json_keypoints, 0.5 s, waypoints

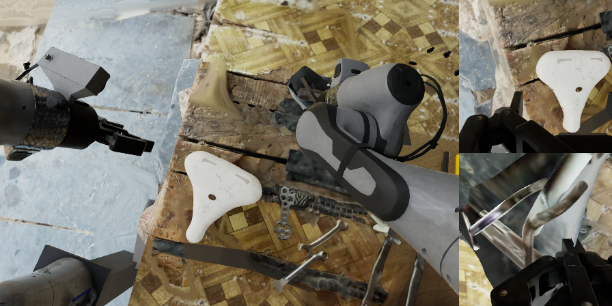R 656 -174 95, 18 24 -95, -82 57 -1, 5. L 400 169 283, 25 -38 -89, -20 -92 34, 89. Camera 310 -60 819, 22 8 -97, 32 -95 0
{"right": {"points": [634.6, -203.0, 209.8, 666.5, -181.3, 95.5, 646.1, -167.2, 95.2]}, "left": {"points": [370.6, 214.5, 389.5, 389.8, 118.9, 300.9, 411.1, 218.8, 264.2]}}

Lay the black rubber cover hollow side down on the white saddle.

{"right": {"points": [656.6, -286.4, 227.8, 672.4, -211.6, 134.8, 656.2, -201.9, 142.1]}, "left": {"points": [372.3, 213.1, 389.9, 391.8, 117.3, 301.5, 412.5, 217.5, 264.5]}}
